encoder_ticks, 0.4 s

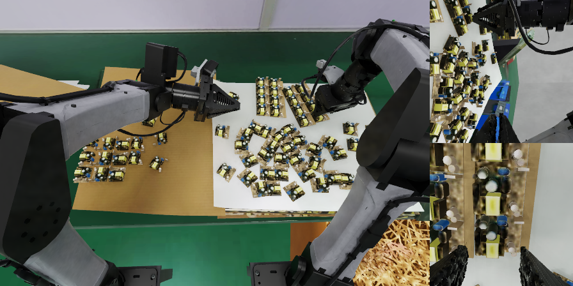R joints -21 123 108 -69 -4 -34, 418 -351 38, 11 3 -99, 23 -97 -1, 43. L joints -18 107 71 -2 70 -44, 362 -77 138, -5 -98 -21, -16 -20 97, 5. Camera 45 -18 523, 49 -2 -87, -3 -100 1
1813,3452,3282,1260,2002,1662,43,1841,3271,2854,2028,2844,1545,5

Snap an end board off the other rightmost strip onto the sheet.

1812,3448,3224,1318,2000,1657,42,1841,3271,2854,2028,2844,1545,5
